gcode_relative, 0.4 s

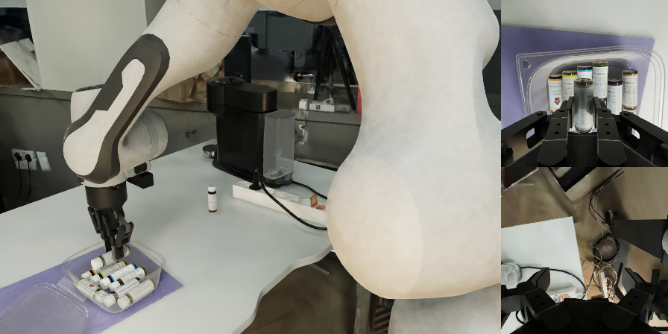R 330 -424 395, 2 -1 -100, -99 13 -2, 85. L 635 339 85, 0 2 -100, -100 2 0, 21. Camera -40 698 555, 60 -70 -38, -76 -65 0

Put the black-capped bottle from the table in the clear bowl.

T2 G91 G1 X-0.4 Y-0.2 Z-4.6 A0.0 B0.0 C0.0 S0.2
